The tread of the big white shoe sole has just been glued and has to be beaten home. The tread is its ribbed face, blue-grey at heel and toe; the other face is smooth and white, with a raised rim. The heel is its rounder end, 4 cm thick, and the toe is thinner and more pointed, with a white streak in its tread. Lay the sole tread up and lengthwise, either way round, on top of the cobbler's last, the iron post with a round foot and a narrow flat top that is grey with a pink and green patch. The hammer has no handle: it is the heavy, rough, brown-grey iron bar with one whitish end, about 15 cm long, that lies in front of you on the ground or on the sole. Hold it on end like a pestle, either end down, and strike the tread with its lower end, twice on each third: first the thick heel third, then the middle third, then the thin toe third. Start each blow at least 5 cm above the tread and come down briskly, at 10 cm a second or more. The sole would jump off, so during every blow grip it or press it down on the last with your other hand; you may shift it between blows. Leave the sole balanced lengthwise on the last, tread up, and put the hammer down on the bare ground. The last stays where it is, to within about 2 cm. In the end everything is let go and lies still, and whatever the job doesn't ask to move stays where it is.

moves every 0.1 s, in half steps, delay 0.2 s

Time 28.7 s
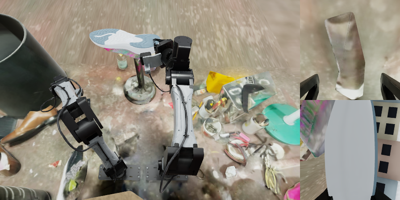C560 R512623392455519587483402513029 L416712351501600500597499525081

R509466501510506502490
R509468501510506502490
R507470500509506504490
R507470500509504504490
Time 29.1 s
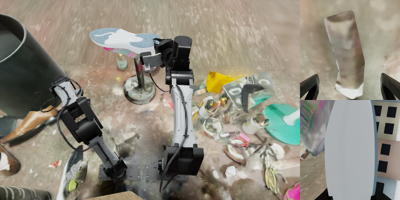C560 R512622392455519587483402512029 L416712351502600500597498526081

R506472499509504504490
R507472497508504503490
R507474497508504503490
R507476497508504503490
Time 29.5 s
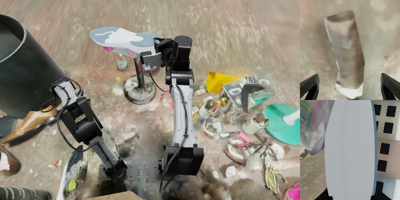C560 R512622392456518588483402511029 L416712351502600500597498526081

R507476497508504503490
R507476497508504503490
R507476497508504503490
R507476497508504503490
R505478496506502502490
R503480495
R501484496
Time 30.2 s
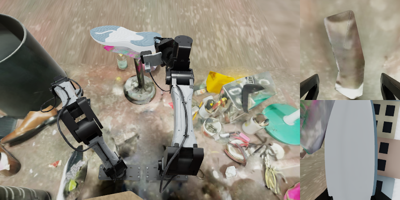C560 R513621392456516588484402510029 L416712351502600500597498526081

R499484494
R499484494
R501482488510500502490 L497504500
R503480482515500503490 L496508499
R503496482515500503490 L496524499
R501512488512498501490 L496538502
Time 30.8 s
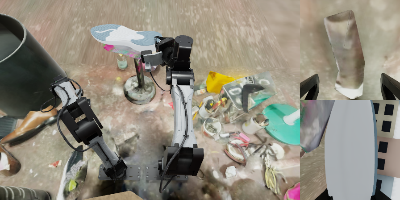C560 R513620392457515589484402509029 L417712351502600500597498526081

R498524496507498500490 L497552505
R497532498 L494558508
R497530498 L490558510
R496522495506498502490 L489552512
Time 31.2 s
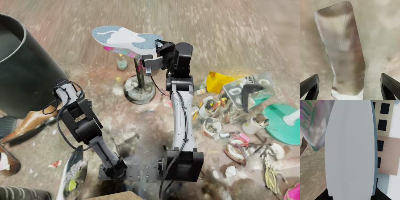C560 R514624391457511590485401505029 L418717349503600499597498526081

R495514494507498500490 L488540514
R495510494507498500490 L489530512
R496506495506498499490 L490520510
R496510495 L491514509
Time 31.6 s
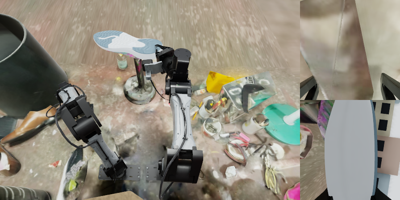C560 R514630391457511590485401505029 L417724349503600498597498526081

R496508495 L493510507502500501460
R496508495 L494510505500500500460
R496508495 L495510504500500500460
R496508495 L497508505501500498460
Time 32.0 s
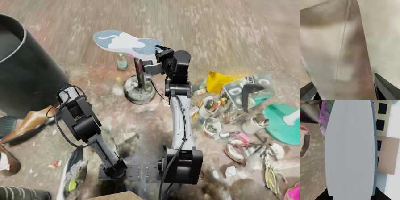C560 R514630391457508590485401502029 L417725350502600500597498526052

R495508497 L497508505501500498465
R495508497 L497508505501500498465
R495508497 L498508506501500498465
R497508498 L498508506
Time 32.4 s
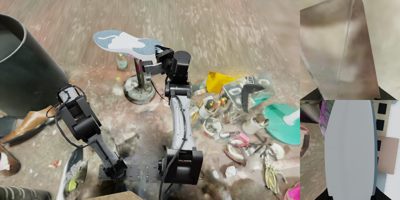C560 R514630391457508590485401502029 L417726350501600499597499526036

R497508498 L498508506
R497508498 L498508506
R495508497 L498508506
R495508497 L498508506
R497508498 L498508506
R497508498 L499508504
R497508498 L500506503
R497508498 L500506503
R497508498 L500508503
R497508498 L500506503
R497508498 L500506503
R497508498 L500508503
R498504499 L499494504
R502500501500500500490 L500482507
L500452510504502501490
L500422514508502503490
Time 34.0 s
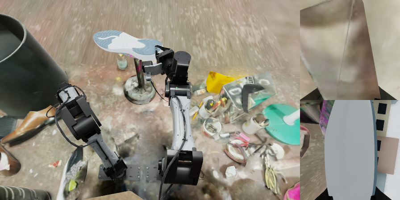C560 R514630390457508590485401502029 L417726350502600499597499526036

L504378522514504508490
L507338529521506512490
L516306536532510517490
L527286538540514520490
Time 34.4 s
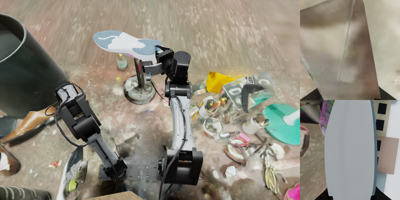C560 R514630390457508590485401502029 L416721351503600498597498525036

L538280536547516523490
L543288533549516524490
L550296530552518527490
L550298533555520526490
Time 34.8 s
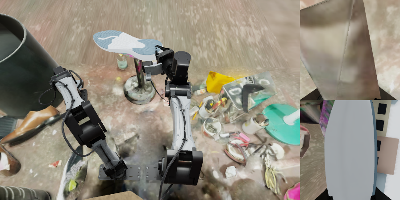C560 R514630390457508590485401502029 L419697358495599513598502520036

L552294534561520528490
L551288535567520530490
L555284533573522531490
L559280531578522532490
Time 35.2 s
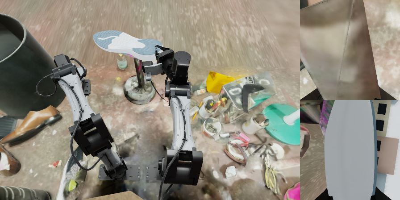C560 R514630390457508590485401502029 L427676363490594532599507512036

L562274533582524533490
L562266536588524532490
L564260537593524531490
L568254532597524529490
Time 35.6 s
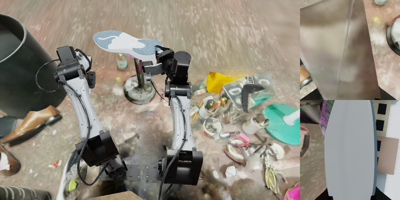C560 R514630390457508590485401502029 L436656366487583554599513504036

L571248528599524525490
L577238522603524523490
L582230518608526519490
L588224510611526516490
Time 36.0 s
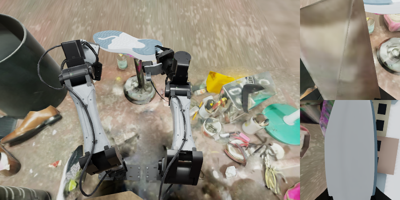C560 R514630390457508590485401502029 L447637371490566575598520496036

L594220502614528508490
L599212494615530502490
L605210486618532495490
L612206476620534489490
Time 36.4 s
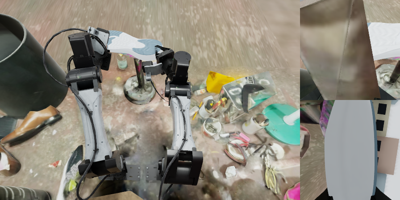C560 R514630390457508590485401502029 L460619378500543590597523489036

L615212468619538480490
L613220460616538474490
L602242454607538469490
L591262449601536468490
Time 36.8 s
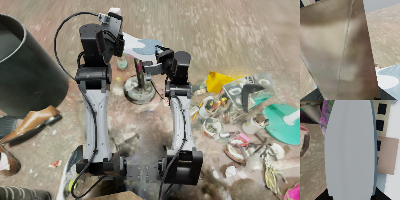C560 R514630390457508590485401502029 L477599384519513597596519479036

L572282438591530468490
L559292426585526469490
L539306415578520472490
L524318410573516475490
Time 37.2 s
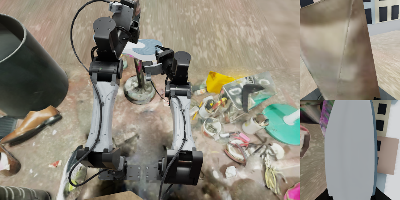C560 R514630390457508590485401502029 L493586390535489593594510466036

L506332407567508481490
L495344406561504486490
L491356408554502489490
L490364410551500489490
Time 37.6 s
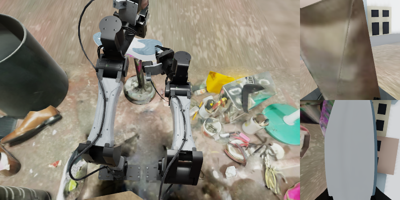C560 R514630390457508590485401502029 L499580390540477589592506460036

L489368412550500491490
L489368412550500491490
L489368412552500492490
L489368412552498492490
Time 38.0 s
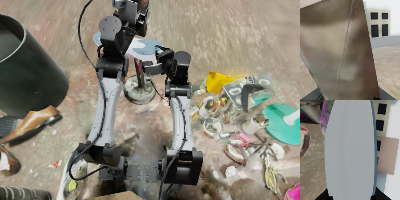C560 R514630390457508590485401502029 L500579390540475588591505460036

L489368412551498494490
L487370413549498493490
L489372412549500493490
L489372412549500493490
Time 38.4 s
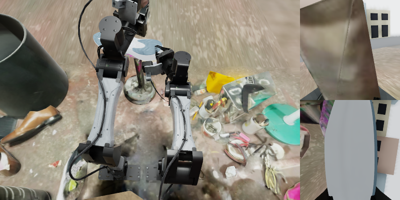C560 R514630390457508590485401502029 L500578390540474588591505460036

L489372412549500493490
L487372413549498493490
L487372413549498493490
L489374414549498493490
L489378414546498493490
L489378414546500493490
L488380416545500495490
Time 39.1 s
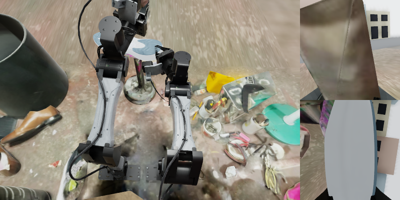C560 R514630390457508590485401502029 L500577390540473587591506460036

L488380416545498495490
L488382416546498493490
L490384417543498494490
L488386419543498494490
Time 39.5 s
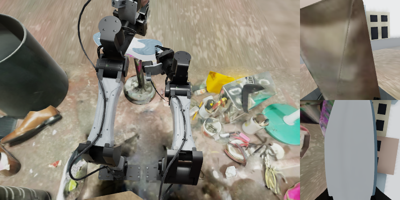C560 R514630390457508590485401502029 L500577389540472587591506460036

L488386419543498494490
L488386419543498494490
L488386419543498494490
L488386419543498494490
L488386419543498494490
L489390422542498495490
L489402429538498495490
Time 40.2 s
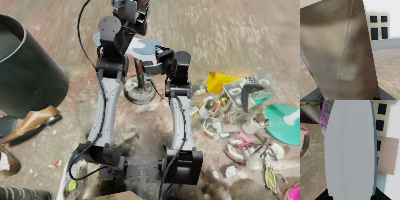C560 R514630390457508590485401502029 L500575389540471587591506460036

L491426447531498495490
L495456472521498498490
L496482495511498498490
L497494508506498499490
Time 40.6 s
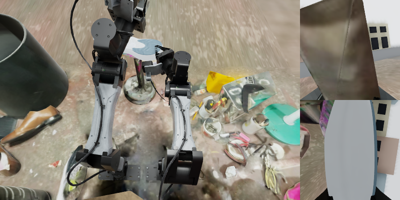C560 R514630390457508590485401502029 L499563379540458582591510461036

L499496509
L499496509
L499496509
L499496509
L499496509
L499496509
L499498509
L498500510
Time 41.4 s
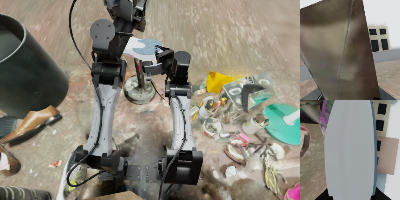C560 R514630390457508590485401502029 L499562378540457581591511461036

L498502510
L498502510
L498502510
L504550547479500502490
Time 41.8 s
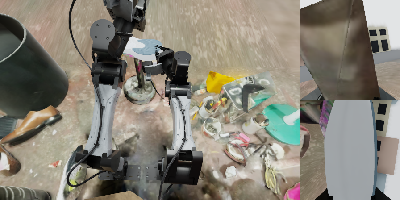C560 R514630390457508590485401502029 L499561378540456580591511461036

L510598580456502504490
L512628601441504505490
L514650612433504505490
L515690591439504507490
L515718559453504508490
L512732532464504509490
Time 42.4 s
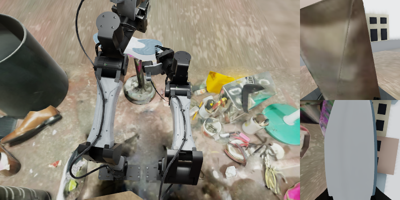C560 R514630390457508590485401502029 L500574389541474588591504459036

L509714516477504508490
L506604499501504506490
L503532492509504504490
L502448494506504502490
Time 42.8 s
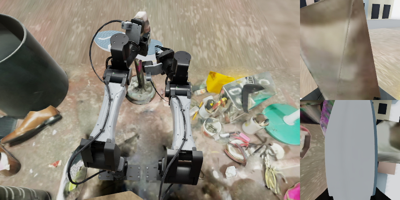C560 R514630390457508590486401502029 L501611396541496591591497459036

L500364490509502497490
L498322486515502496490
L495312479521502495490
L499458487504502498490
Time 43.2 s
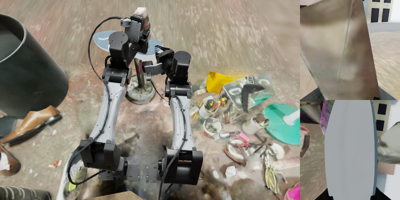C560 R514630390457508590485401502029 L501601395541492591591499459036

L506608516481504503490
L510728548460504509490
L514760561456504511490
L509668540475502507490
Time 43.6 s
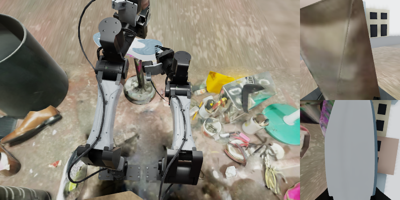C560 R514630390457508590485401502029 L500584389541480589591502458036

L504556508
L500440493513502502490
L499378487518502498490
L477340491521502498490
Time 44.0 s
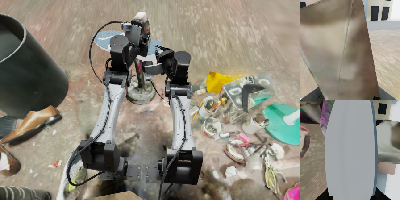C560 R514630391457508590486401502029 L501611395542497591591497458036

L456332494523502494490
L432404511511502498490
L412484539
L416550561480502501490
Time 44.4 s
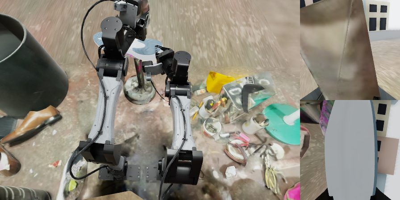C560 R514630391457508590485401502029 L498583392542481589591503458036

L428578569473506501490
L459628555470508501490
L484656533475510504490
L506680516478512507490
